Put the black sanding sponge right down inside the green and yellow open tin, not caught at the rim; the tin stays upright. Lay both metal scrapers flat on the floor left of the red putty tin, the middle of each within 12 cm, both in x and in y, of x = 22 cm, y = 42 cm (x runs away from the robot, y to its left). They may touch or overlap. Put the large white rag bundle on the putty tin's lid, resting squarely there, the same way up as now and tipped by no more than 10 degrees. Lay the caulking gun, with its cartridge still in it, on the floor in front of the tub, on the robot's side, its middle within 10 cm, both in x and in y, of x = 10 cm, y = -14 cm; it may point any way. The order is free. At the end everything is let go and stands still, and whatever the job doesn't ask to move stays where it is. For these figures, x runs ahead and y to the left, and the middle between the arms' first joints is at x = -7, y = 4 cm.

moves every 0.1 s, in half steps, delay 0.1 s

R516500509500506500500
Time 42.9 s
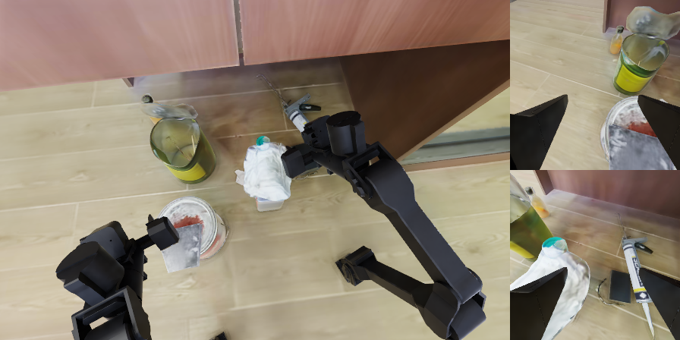C570 R531637322463566566588501548086 L433632268463563568588501547086

R556500527500520500500
R608500546500536500500
R644500551500548500500
R656502541500552500500
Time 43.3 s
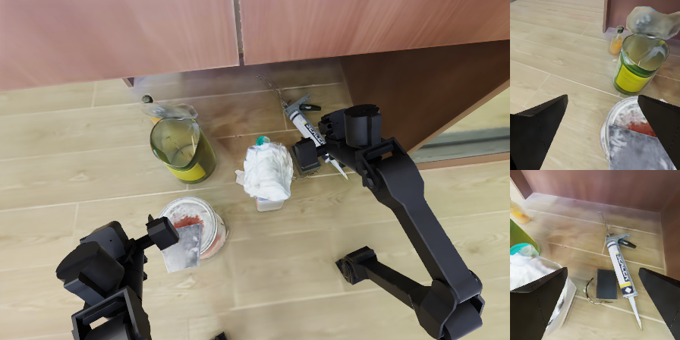C570 R550637330479566572596501527086 L433632268463563568588501547086

R636502525500544500500
R591500511500528500500
R537500503500512500500
R506500501
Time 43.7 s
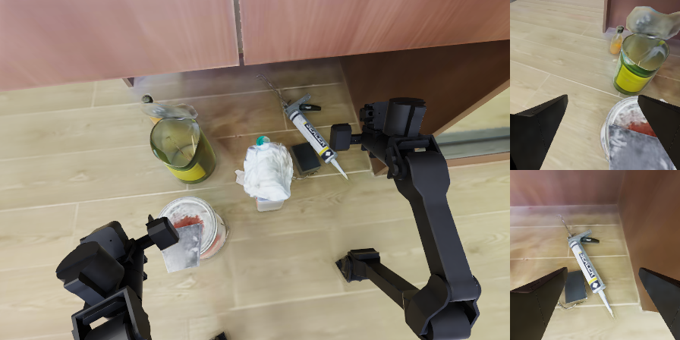C570 R569638334495566575600500506086 L433632268463563568588501547086

hold
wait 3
L504504498498502499500
L517516491489504496500
L533530482480508491500
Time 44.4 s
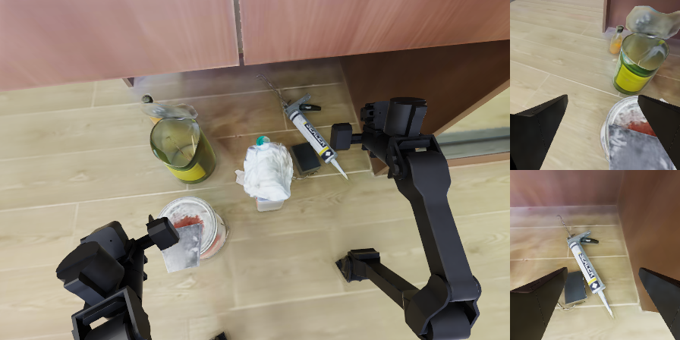C570 R569637334495566575600500506086 L434633267464564568589501546086

L547538470470510488500
L556546458462514485500
L563544446459516483500
L564542437456518484500
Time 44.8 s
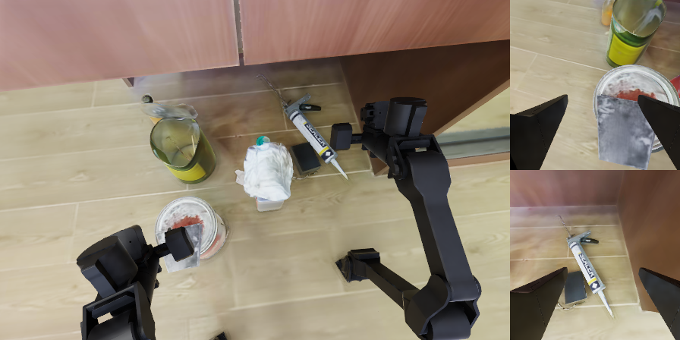C570 R569637334495566575600500506086 L444640260475580555592502538086

L562534432456518484500
L558524432460516486500
L548516437465512489500
L535510451474510492500
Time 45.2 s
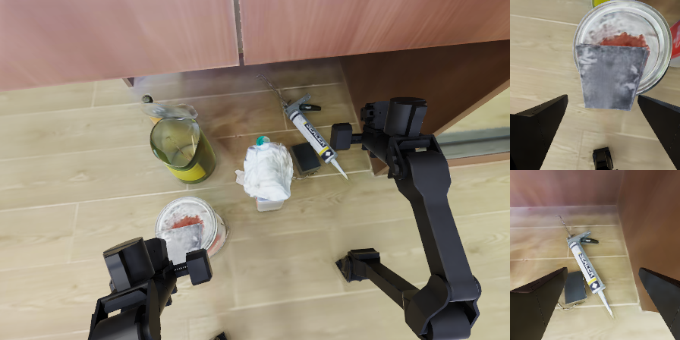C570 R569637334495566575600500506086 L457646245491595529597502525086

L520504470484506495500
L509502489494504499500
hold
hold
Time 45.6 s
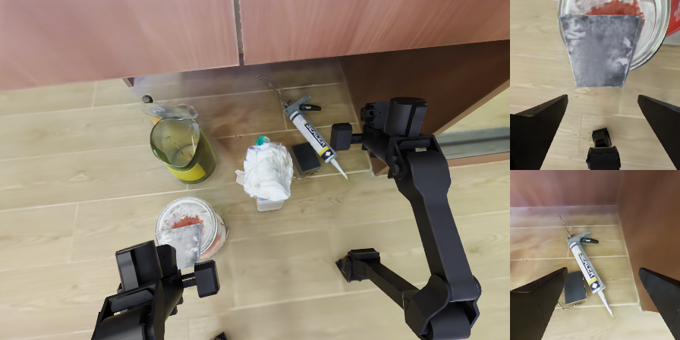C570 R569637334495566575600500506086 L459647242493597522597502522086

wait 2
L495522509490502497500
L488560525476504493500
L488572530472506493500
L494542518484504495500
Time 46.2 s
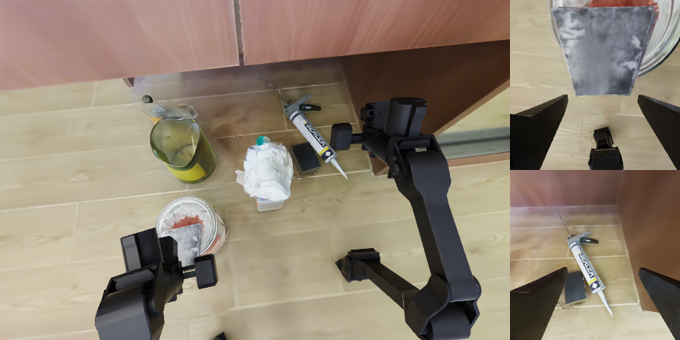C570 R569637334495566575600500506086 L457656245497599510598501520086

L500510504
hold
hold
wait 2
L500498500500500500472
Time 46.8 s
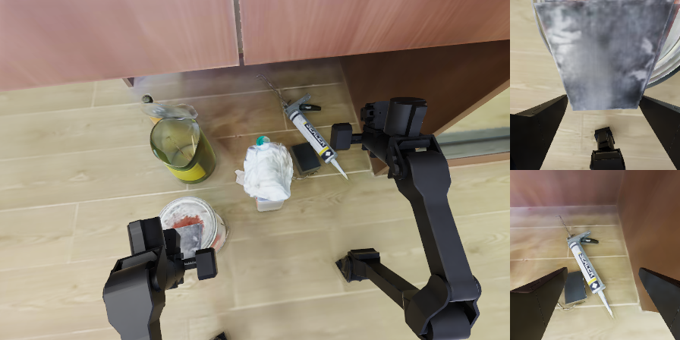C570 R569637334495566575600500506086 L457657246497600508598501519086

L500500500500500500472
L500500500500500500483
L500500500500500500485
L500500500500500500485
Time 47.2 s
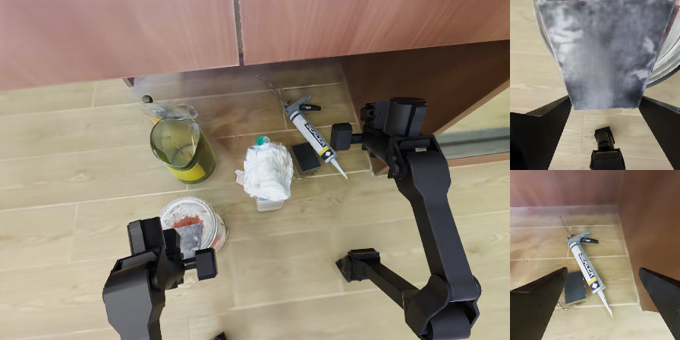C570 R569637334495566575600500506086 L457657246497600508598501519074

L500500500500500500485
L496478500507498504490
L490456497515496506490
L469448487518484508490
L447454476517472507490
L438456471515466506490
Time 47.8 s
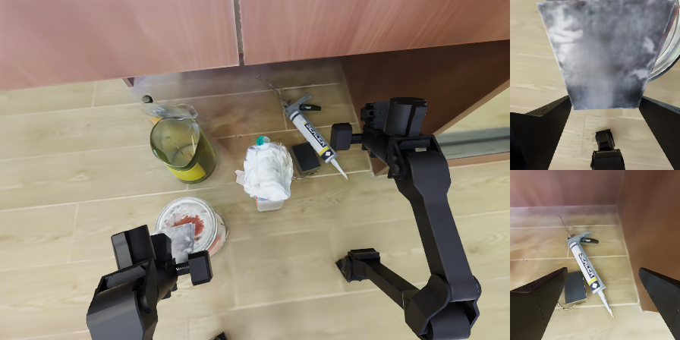C570 R569637334495566575600500506086 L453650244493598517596502526074

L438456471516468509490
L449464476512474507490
L458470481510478506490
L478484490505488503490
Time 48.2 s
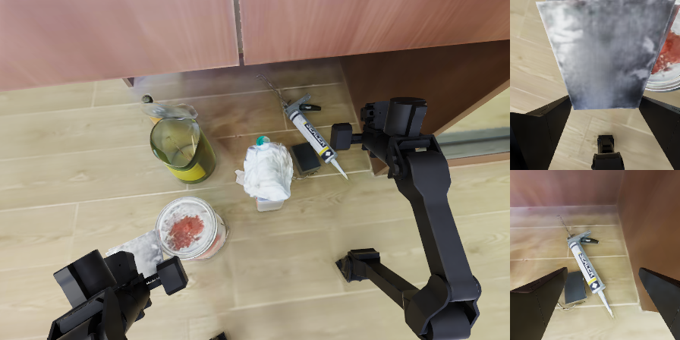C570 R569637334495566575600500506086 L442642239484596524589504546074

L493494496
hold
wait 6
L492510502
L472532509498492496490
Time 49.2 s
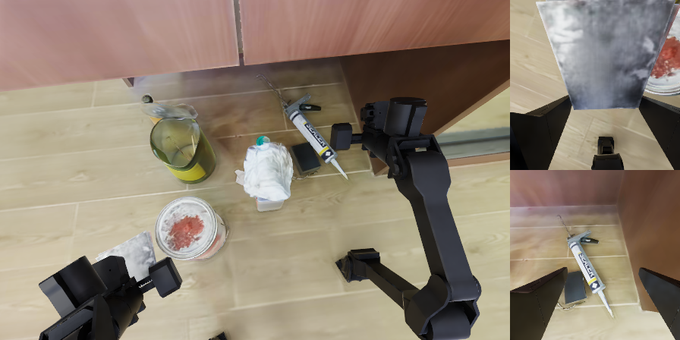C570 R569637334495566575600500506086 L440641239482595524587504549074

L449564512492484493490
L431596511490478490490
L419622500488472489490
L418640485487468486490
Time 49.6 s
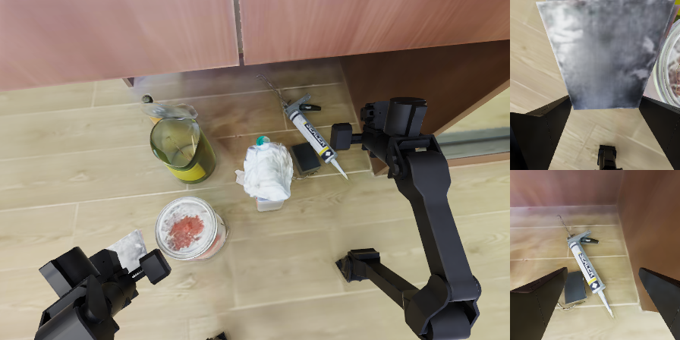C570 R569637334495566575600500506086 L429655240484597517581503559074

L425650466487466486490
L442650453489468487490
L458640444489472487490
L477620443491474488490
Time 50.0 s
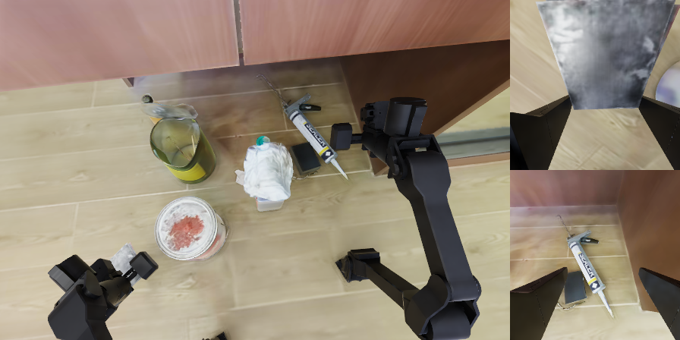C570 R569637334495566575600500506086 L416684233491599506566501575074

L489590450494480490490
L497554468497488494490
L500522488
L500504500
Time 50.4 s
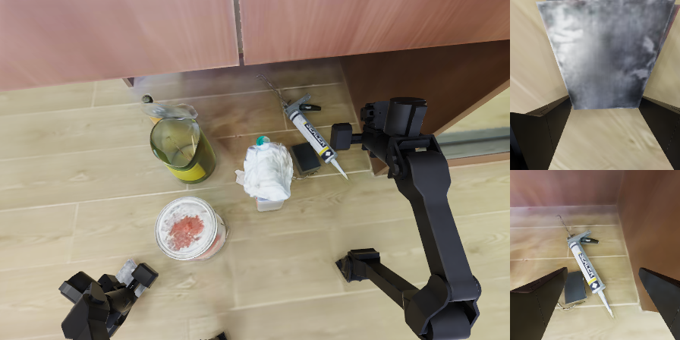C570 R569637334495566575600500506086 L413700225496600502556501583074

hold
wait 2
L500510500
L500518500
L503518499
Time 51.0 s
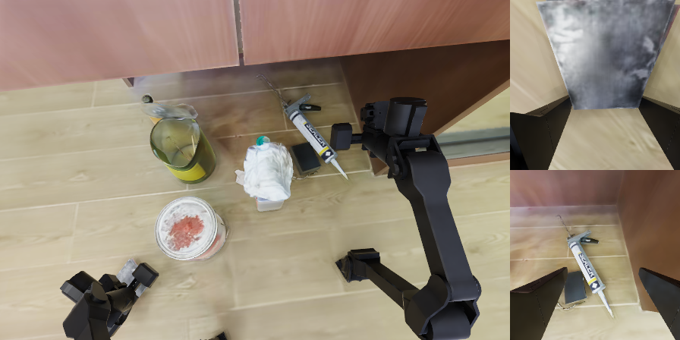C570 R569637334495566575600500506086 L413702225496600502556501583074

L502512501
L500504500500500500514
L500500500500500500513
L500500500500500500511
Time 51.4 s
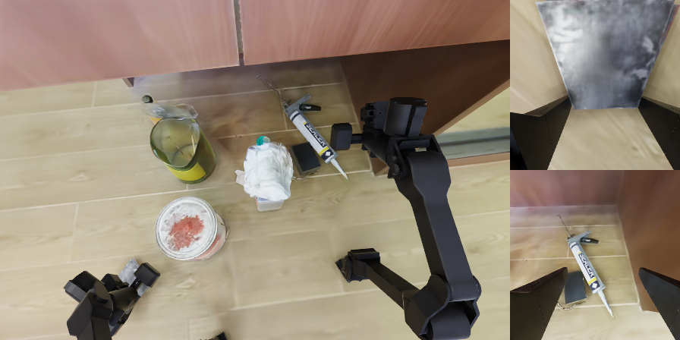C570 R569637334495566575600500506086 L413703225496600502556501583082

hold
hold
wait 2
L502472501
L502442501
